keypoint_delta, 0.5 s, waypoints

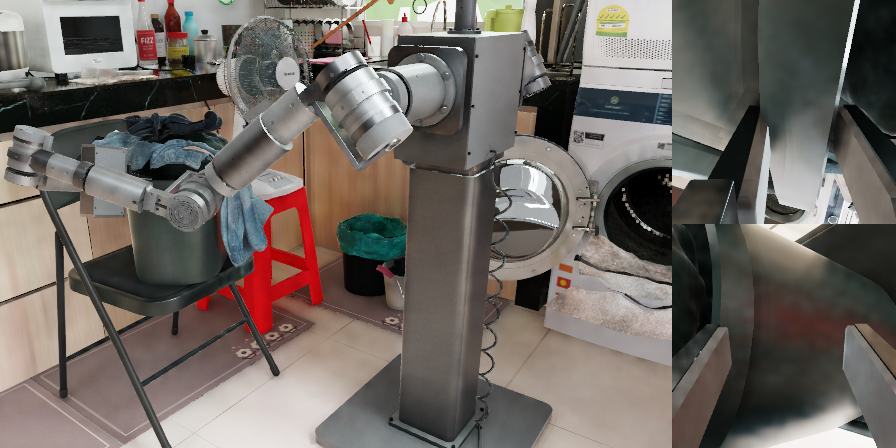R -284 379 1623, -80 51 -32, 31 80 52, 38. L -438 378 1304, 49 29 82, 4 -95 31, 21. Camera 1064, 0 34 94, 100 0 0

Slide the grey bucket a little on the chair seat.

R495504501502500497502500499 L493500502505520489507480503
